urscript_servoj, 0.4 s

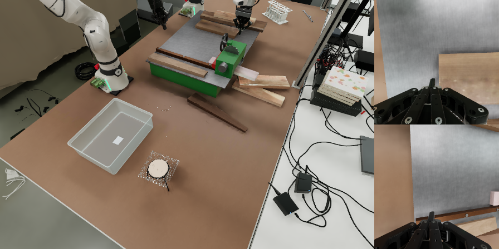R joints 43 -34 34 -157 2 133 -18, 144 -166 233, 31 0 -95, 95 2 31, 0. L joints 4 25 -39 -116 14 137 51, 513 190 123, 0 -11 -99, -100 3 0, 0. Camera 862 -1145 868, -30 52 -80, 87 49 -1
servoj([0.7531, -0.5870, 0.5951, -2.7362, 0.0361, 2.3285, -0.3146]) # right
rq_move(255) # right
servoj([0.0780, 0.4433, -0.6746, -2.0191, 0.2443, 2.3853, 0.8863]) # left
rq_move(255) # left

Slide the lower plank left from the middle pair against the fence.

rq_move(254) # right
servoj([0.1071, 0.2825, -0.7479, -2.2327, 0.1473, 2.4619, 0.8648]) # left
